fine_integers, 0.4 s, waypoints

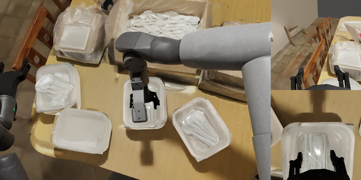R 362 -77 80, -34 4 -94, 23 97 -4, 63. L 593 285 237, 95 -16 -26, -16 -99 0, 72. Camera 141 -48 916, 33 -2 -94, -30 -95 -9
36170,-7730,8020,-3404,-27767,17,6313,59333,28533,23680,24075,-1949,18505,7240

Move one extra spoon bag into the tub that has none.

36148,-7733,7281,-3412,-27761,11,2243,59338,28514,23704,24068,-1952,18515,7240
